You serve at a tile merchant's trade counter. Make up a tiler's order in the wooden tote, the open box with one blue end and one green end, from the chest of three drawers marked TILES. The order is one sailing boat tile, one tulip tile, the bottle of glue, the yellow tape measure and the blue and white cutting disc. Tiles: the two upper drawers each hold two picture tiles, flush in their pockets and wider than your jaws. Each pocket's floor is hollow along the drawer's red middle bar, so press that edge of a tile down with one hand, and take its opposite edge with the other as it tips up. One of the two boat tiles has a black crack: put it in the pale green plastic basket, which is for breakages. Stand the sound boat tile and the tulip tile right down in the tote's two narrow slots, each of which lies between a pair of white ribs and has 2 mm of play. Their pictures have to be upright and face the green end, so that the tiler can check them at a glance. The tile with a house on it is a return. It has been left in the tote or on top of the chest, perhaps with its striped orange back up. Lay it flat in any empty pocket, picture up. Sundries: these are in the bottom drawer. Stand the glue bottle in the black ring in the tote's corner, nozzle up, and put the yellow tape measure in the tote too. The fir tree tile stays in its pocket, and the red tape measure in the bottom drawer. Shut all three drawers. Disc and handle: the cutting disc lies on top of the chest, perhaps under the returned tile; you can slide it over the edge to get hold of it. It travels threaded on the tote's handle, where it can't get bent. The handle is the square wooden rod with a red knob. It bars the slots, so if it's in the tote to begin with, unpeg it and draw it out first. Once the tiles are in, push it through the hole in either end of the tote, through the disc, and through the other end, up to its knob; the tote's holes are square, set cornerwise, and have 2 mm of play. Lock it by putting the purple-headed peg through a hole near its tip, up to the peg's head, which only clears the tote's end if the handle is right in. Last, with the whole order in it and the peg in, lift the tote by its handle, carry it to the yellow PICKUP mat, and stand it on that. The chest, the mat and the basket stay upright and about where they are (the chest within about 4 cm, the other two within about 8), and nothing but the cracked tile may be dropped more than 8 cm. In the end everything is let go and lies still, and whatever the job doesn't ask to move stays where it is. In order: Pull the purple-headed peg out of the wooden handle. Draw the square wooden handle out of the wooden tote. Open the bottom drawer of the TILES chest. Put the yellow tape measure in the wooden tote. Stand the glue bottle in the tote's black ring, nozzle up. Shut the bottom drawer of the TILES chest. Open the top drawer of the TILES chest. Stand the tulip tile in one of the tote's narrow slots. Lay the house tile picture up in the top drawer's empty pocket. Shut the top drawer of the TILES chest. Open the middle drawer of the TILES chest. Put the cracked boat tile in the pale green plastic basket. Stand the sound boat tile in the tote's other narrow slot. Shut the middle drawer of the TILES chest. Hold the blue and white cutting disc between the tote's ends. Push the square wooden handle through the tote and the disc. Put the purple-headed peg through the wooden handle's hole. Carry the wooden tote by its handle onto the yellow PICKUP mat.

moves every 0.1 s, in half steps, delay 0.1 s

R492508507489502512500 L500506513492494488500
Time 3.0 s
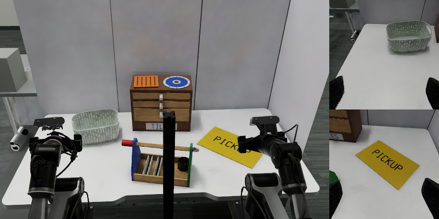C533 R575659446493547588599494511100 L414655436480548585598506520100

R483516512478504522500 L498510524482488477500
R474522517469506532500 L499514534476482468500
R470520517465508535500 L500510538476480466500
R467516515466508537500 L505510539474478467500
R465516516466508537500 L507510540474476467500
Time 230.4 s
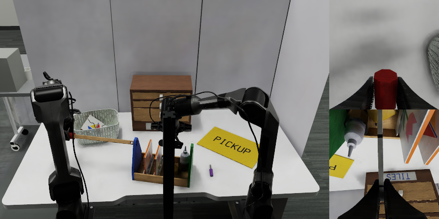C533 R505677472503585553400499507003 L401689485507600503516496599025

L478502503
L478502503
L478502503
L482502502
L487502500
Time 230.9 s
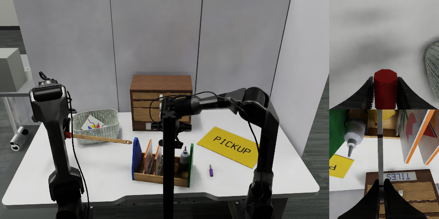C533 R505677472503585553400499507003 L397689486506600504516495599025

L494502500
L497502499
L497502497
L497502497
hold
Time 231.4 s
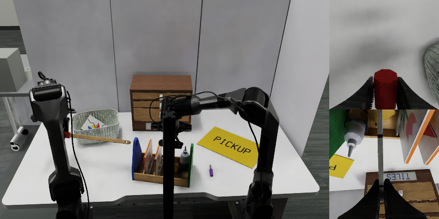C533 R505677472503585553400499507003 L396689486507600504516495599025

hold
hold
hold
hold
hold
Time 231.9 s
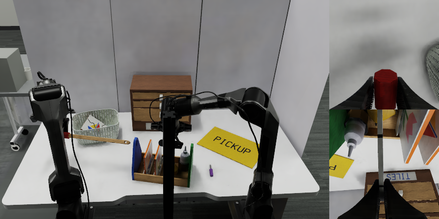C533 R505677472503585553400499507003 L396689486507600502517497598025

L504500501
L508502499497500499490
L512502498
L514504497
L518502498
L522502497
L522502497
L522500497
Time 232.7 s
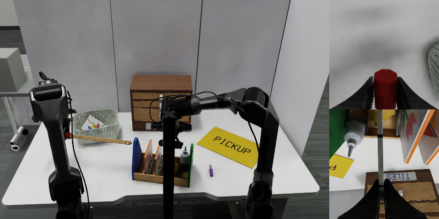C533 R505677472503585553400499507003 L398690486508600501518498598025

L522498497
L522496497
L522496497
L520496497
L518496498
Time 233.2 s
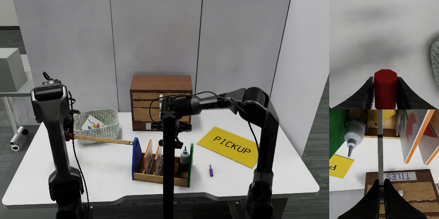C533 R505677472503585553400499507003 L402690485508600499518499598025

L521496499
L523498499
L521498499
L515498499
L508498499
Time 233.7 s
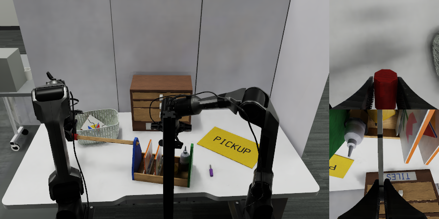C533 R505677472503585553400499507003 L405690484509600499517500599025

L506498500
L504498501
L504498501
L504498501
hold
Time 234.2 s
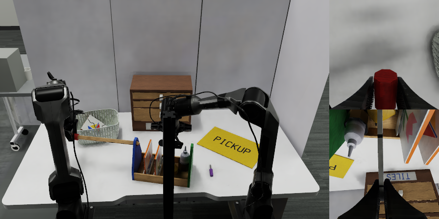C533 R505677472503585553400499507003 L406689484508600500517499599025

hold
hold
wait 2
L516500497
L534500495
L546500493497500499490
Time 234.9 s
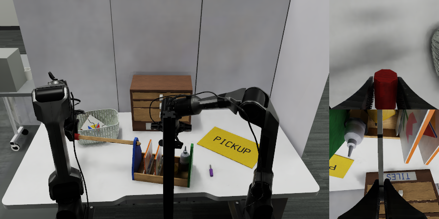C533 R505677472503585553400499507003 L407689484508600501517498599025

L550500492
L550500492
L552500491
L552500491
L550500492
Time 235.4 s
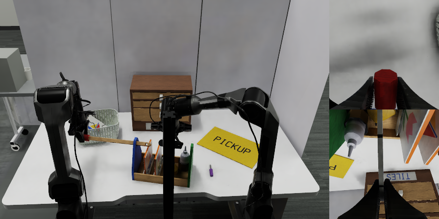C533 R505677472503585553400499507003 L418689482508600499518499598025

L546500493
L540500493
L532500494
L518500496
L514500497
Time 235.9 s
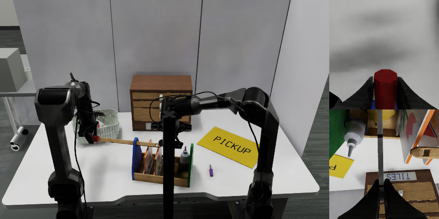C533 R505677472503585553400499507003 L427689481508600499517499598025

L513500500
L515500499
L515500499
L514500497
L512500498
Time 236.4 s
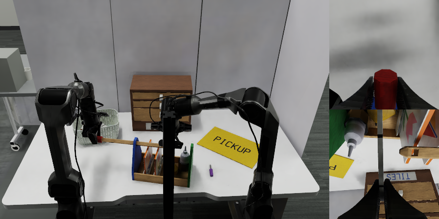C533 R505677472503585553400499507003 L431689480508600499517499599025

L506500500
L502500499
hold
hold
hold
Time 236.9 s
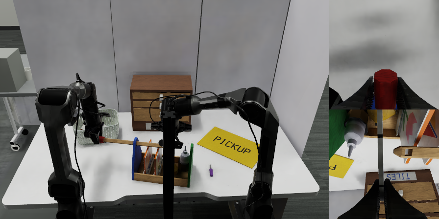C533 R505677472503585553400499507003 L432689480508600499517499599025

hold
L503498501
L509496501
L515496499
L516496499
L515498499
L515498501
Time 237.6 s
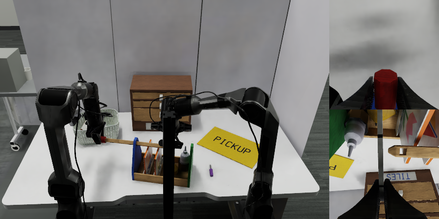C533 R505677472503585553400499507003 L434689480508600500517499599025

L516498499
L516498499
L516498499
L516498499
L515498499
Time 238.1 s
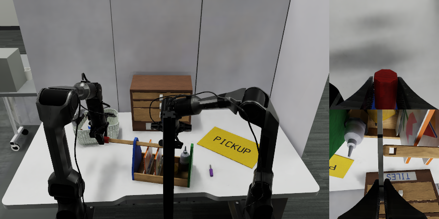C533 R505677472503585553400499507003 L438689479508600499517499599025

L516498499
L516498499
L516498499
L516498499
L516498499
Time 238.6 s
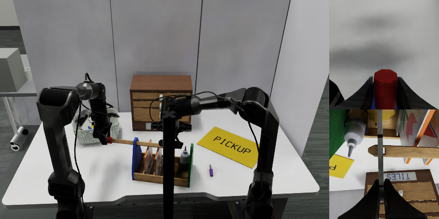C533 R505677472503585553400499507003 L441689479507600499517500599025

L516498499
L516498499
L516498499
L515498499
L516498499
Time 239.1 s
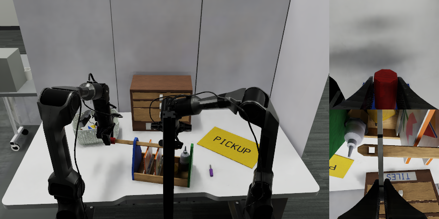C533 R505677472503585553400499507003 L444689478507600499517500599025

L516500499
L517500501
L517498501
L516498499
L517498501
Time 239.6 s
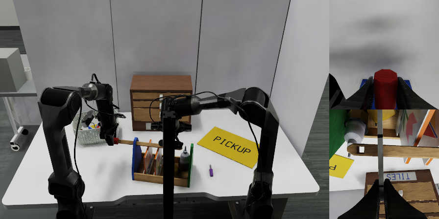C533 R505677472503585553400499507003 L447689477507600500517499599025

L517500501
L518500502
L518500502
L518500502
L518500502
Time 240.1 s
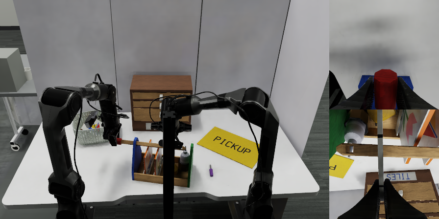C533 R505677472503585553400499507003 L450689477507600500516499599025

L518500502
L518500502
L520502502
L518502502
L520502502
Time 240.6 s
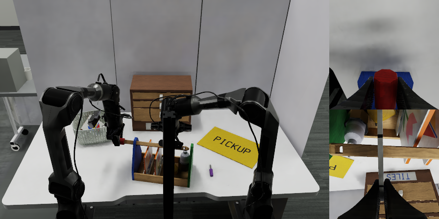C533 R505677472503585553400499507003 L454688476507600501516498599025

L520502502
L520502502
L520502502
L520502502
L518502502
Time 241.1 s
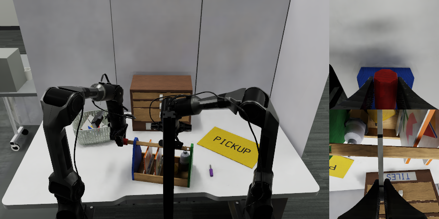C533 R505677472503585553400499507003 L457688476507600501516498599025

L514502504
L508502504
L506502504
L503502503
L503502503
L503502503
L503502503
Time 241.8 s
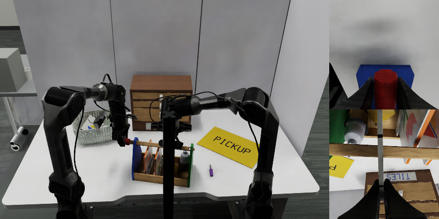C533 R505677472503585553400499507003 L459688476507600501517498599025

hold
hold
hold
hold
R500500500501500502524 L500502500501500497518
R500500500501500502524 L500502500501500497518
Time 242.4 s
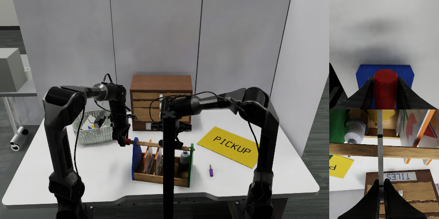C533 R505677472503585553400499507007 L459689476507600500517499598026

R500500500500500500515 L500502500500500500515
hold
hold
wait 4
R502496518 L479502501
R502492537 L460502505
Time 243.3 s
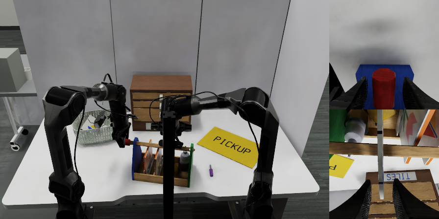C533 R505677473503585553400499507026 L459689476507600500517498599042

R502488550 L446500508
R502488554 L444496509
R499490553 L464494506
R499490553 L484492503
R496496533 L498492501
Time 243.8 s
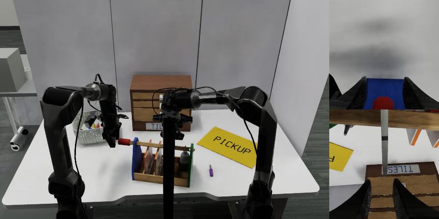C533 R507674483504584554400500507026 L449690478506600499517500599042

R497500516 L504492499
R495504504 L516492497503500497467
R494504500 L526492495503500497467
R493504498 L534494495501500497481
R493504498 L536494494
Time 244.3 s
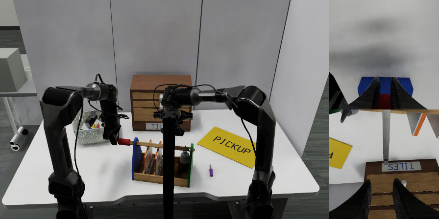C533 R507673486504584553400500507026 L450690477506600500518499598010

R496502499 L534494495
L535496497
L527496499
L525498498
L525500498
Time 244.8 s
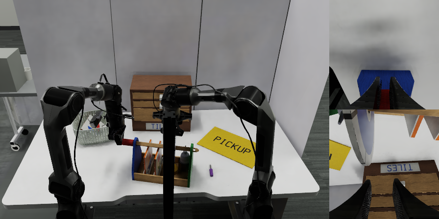C533 R506674486503585553400500507026 L455689476507600500517499599009

L523500499
L525500498
L531500498
L533500497
L528502497
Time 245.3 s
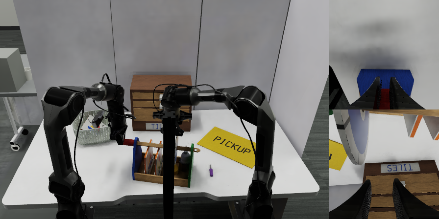C533 R506674486503585553400500507026 L457689476505600501517498599009

L524502496
L522502497
L522502497
L522502497
L521502495
L521502495
L522502497
L520502497
L518502496
